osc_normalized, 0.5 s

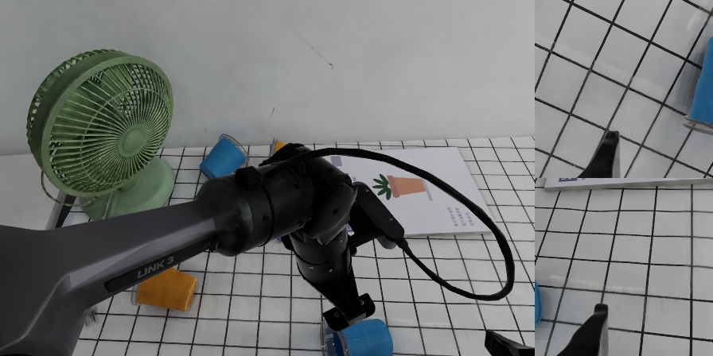R 174 -258 120, 75 17 -64, 11 -98 -14, 98. L 248 -30 113, 9 -18 -98, -92 -40 -1, 87. Camera 13 37 584, 67 2 -74, 0 -100 -3

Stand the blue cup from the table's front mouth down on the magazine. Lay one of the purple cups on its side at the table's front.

[0.026, 0.129, -0.058, 0.346, 0.394, -0.155, -1.00, 0.258, 0.247, -0.038, 0.044, -0.020, 0.108, -0.88]
